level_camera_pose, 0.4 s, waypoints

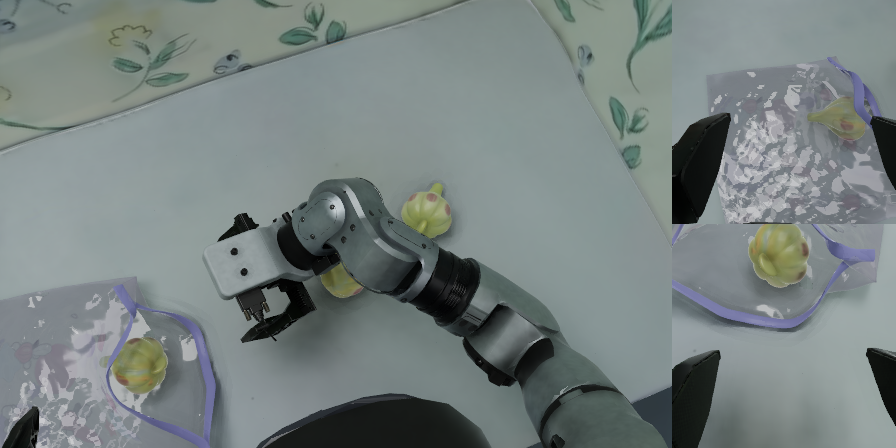R -107 616 130, -67 67 -32, -45 -3 89, 80. L -301 537 8, 2 60 80, 100 -5 2, 82. Camera 713, 0 95 32, 100 0 0
R473654282433567468455497589080 L425634252502560580600495502082

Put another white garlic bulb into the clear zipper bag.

R510652296443577471436481574081
